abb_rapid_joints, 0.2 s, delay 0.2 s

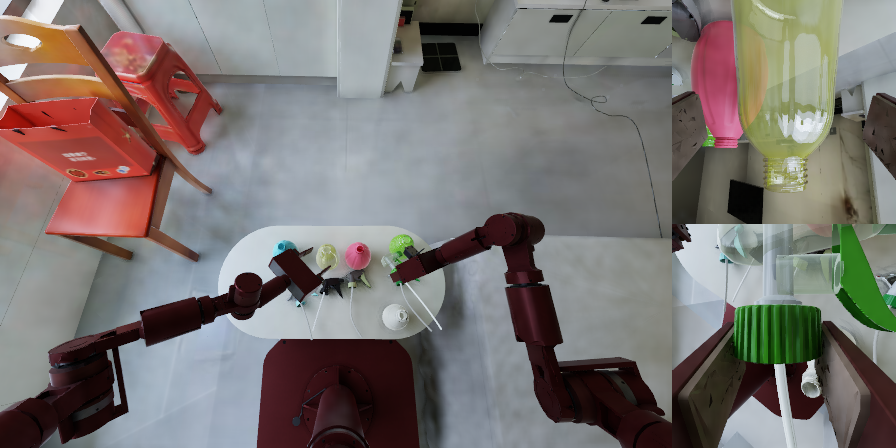R joints 132 -86 -96 -79 35 102 -13, 391 -164 267, -13 46 -88, 36 -80 -48, 30. L joints 44 84 -7 -56 -140 -17 -80, 461 61 133, 54 -57 -62, 72 69 0, 73. Base. Head 0 70. Camera 271 1 977, 34 0 -94, 0 -100 0
T_ROB_R: MoveAbsJ [132.0,-85.9,-96.3,-79.3,34.9,102.1,-12.6], vmax, fine, tool0;
T_ROB_R: g_MoveTo 30.2;
T_ROB_L: MoveAbsJ [44.3,83.8,-6.6,-56.4,-140.3,-16.6,-80.0], vmax, fine, tool0;
T_ROB_L: g_MoveTo 73.2;
Set_base [0.0,0.0,0.0];
Set_head [0.0,70.0];

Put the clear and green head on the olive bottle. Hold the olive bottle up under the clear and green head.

T_ROB_R: g_MoveTo 0.0;
T_ROB_L: MoveAbsJ [43.6,86.5,-6.6,-52.6,-139.8,-16.1,-80.9], vmax, fine, tool0;
T_ROB_L: g_MoveTo 74.0;
